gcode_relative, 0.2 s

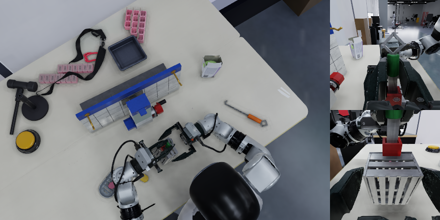R 223 -5 91, 5 100 5, 100 -5 1, 78. L 223 -11 164, -5 -100 5, -100 5 0, 15. Camera 80 115 1139, 23 -17 -96, -59 -81 0

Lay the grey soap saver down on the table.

T1 G91 G1 X-2.6 Y-24.1 Z-1.9 A-0.4 B0.1 C0.1 S74.9
T2 G91 G1 X-0.1 Y-1.1 Z-1.2 A0.9 B0.0 C0.0 S0.0
